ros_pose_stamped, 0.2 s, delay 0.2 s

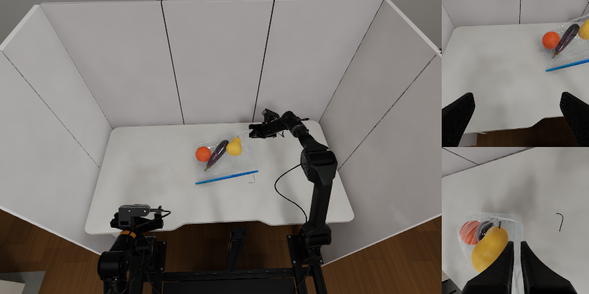R 490 -148 160, 28 59 -76, 10 -81 -58, 8. L 101 288 265, 84 -7 -54, -8 -100 2, 100. Camera -197 43 1056, 57 -3 -82, -5 -100 1
right_pose: {position: {x: 0.4897, y: -0.1482, z: 0.1599}, orientation: {x: -0.938, y: -0.004, z: -0.151, w: 0.312}}
right_gripper: {position: 0.0076}
left_pose: {position: {x: 0.1013, y: 0.2884, z: 0.2651}, orientation: {x: 0.877, y: -0.030, z: 0.479, w: 0.026}}
left_gripper: {position: 0.0998}

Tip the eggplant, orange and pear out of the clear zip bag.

right_pose: {position: {x: 0.4701, y: -0.1380, z: 0.2317}, orientation: {x: -0.947, y: -0.043, z: -0.220, w: 0.230}}
right_gripper: {position: 0.0000}
left_pose: {position: {x: 0.1013, y: 0.2884, z: 0.2652}, orientation: {x: 0.877, y: -0.030, z: 0.479, w: 0.026}}
